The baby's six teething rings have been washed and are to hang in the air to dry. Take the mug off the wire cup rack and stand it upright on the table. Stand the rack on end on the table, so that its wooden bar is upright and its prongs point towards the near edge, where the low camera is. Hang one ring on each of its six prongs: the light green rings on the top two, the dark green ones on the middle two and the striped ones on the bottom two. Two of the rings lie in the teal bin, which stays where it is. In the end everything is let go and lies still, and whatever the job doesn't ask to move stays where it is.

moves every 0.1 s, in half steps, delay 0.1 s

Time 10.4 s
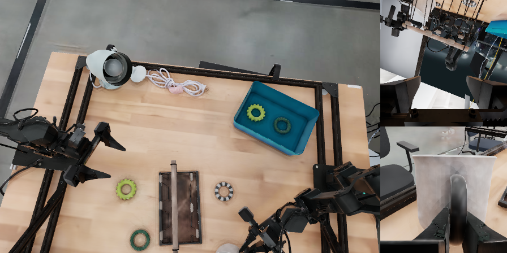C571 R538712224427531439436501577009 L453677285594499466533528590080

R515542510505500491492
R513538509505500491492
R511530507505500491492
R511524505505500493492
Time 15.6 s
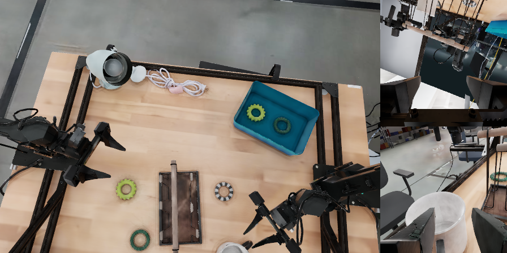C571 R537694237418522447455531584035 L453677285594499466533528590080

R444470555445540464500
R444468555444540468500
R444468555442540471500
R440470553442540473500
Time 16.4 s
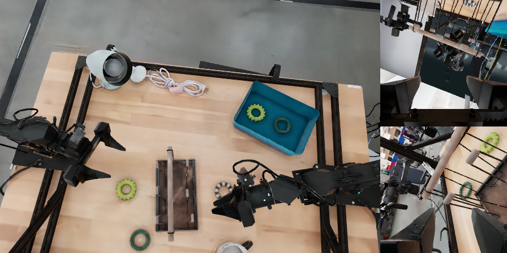C571 R512683260406530484524591533035 L453677285594499466533528590080

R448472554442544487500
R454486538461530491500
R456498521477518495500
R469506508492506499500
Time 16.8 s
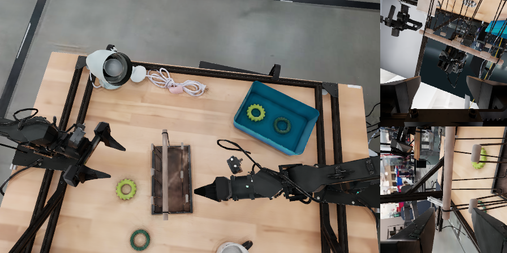C571 R504681267406533495533594506035 L453677285594499466533528590080

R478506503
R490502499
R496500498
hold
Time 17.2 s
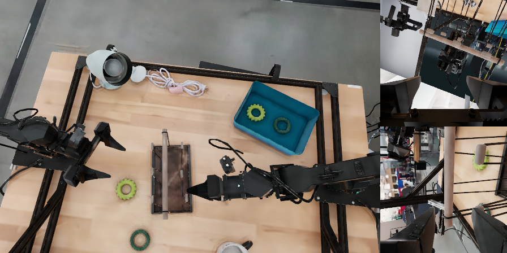C571 R501681267406533496533594504035 L453677285594499466533528590080

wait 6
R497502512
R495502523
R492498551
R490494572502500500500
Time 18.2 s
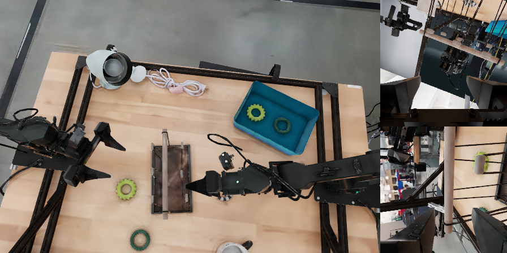C571 R500681274406533496533594503035 L453677285594499466533528590080

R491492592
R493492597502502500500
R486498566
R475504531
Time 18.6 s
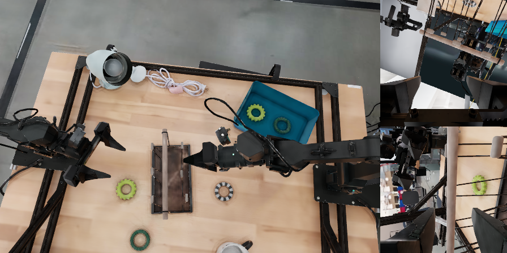C571 R498681290406533498533594504035 L453677285594499466533528590080

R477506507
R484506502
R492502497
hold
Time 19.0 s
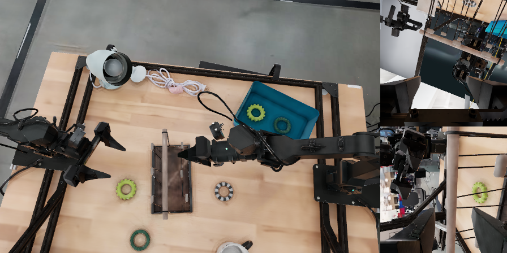C571 R494682290406533497533594504035 L453677285594499466533528590080

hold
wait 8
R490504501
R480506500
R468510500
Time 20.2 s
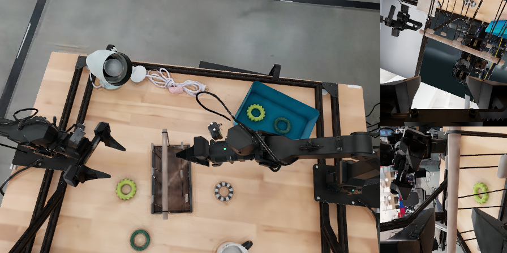C571 R491683290406533497533594504035 L453677285594499466533528590080

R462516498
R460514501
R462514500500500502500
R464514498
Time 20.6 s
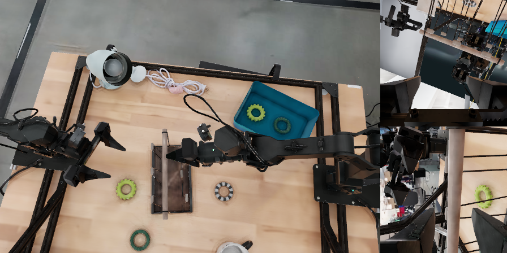C571 R484686290406533497533594504035 L453677285594499466533528590080

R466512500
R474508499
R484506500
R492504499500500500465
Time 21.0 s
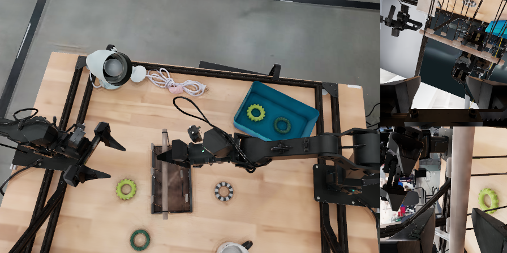C571 R479687290405532497532595504035 L453677285594499466533528590080

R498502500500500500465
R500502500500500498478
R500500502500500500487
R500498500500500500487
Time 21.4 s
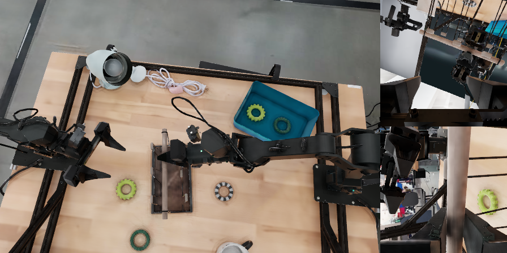C571 R479688290406533497533594504014 L453677285594499466533528590080

R500500498500500500487
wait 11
R500496500
R500492496502500500490
R502480496506500499490
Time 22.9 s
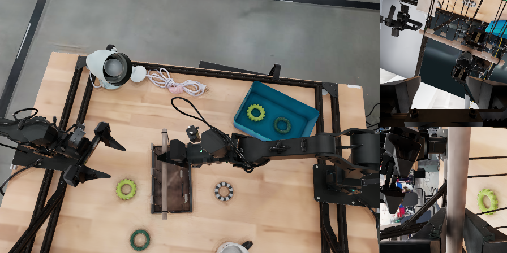C571 R479688290406534497534594505014 L453677285594499466533528590080

R503468494510500501490
R515460508522504501490
R525456521532506502490
R534462532538506500490
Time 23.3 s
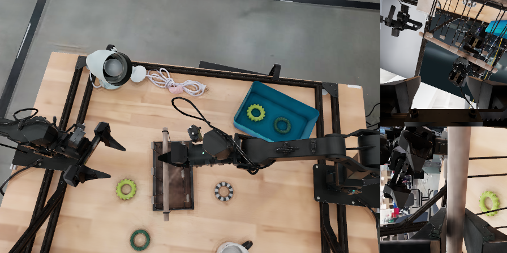C571 R482680291406534504534592520014 L453677285594499466533528590080

R536462534540508499490
R536466532540508501490
R534470532540508501490
R532478531540506499490
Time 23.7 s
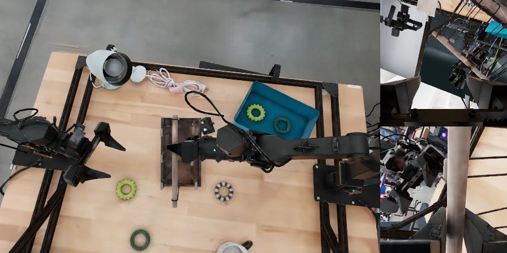C571 R489674297406531516535583544014 L453677285594499466533528590080

R532480529540508499490
R529486527540508499490
R527492525540508499490
R527500521540508497490
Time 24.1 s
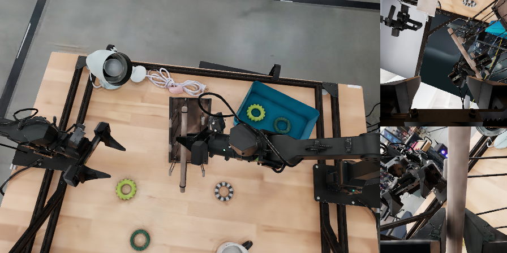C571 R495671302407526528538567564014 L453677285594499466533528590080

R524502519542508497490
R522508516542506497490
R520512512540506497490
R517516504540506497490
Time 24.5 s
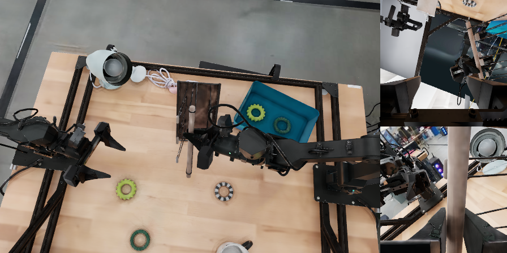C571 R499673305409518537541546579014 L453677285594499466533528590080

R514524498540506497490
R509528493540506497490
R507530489538504496490
R504532483532504496490
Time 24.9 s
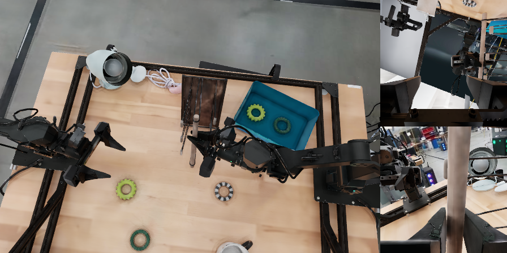C571 R501679303410510543544522587014 L453677285594499466533528590080

R502530480526502497490
R499526478520502498490
R499528476518502498490
R498524484512502499490
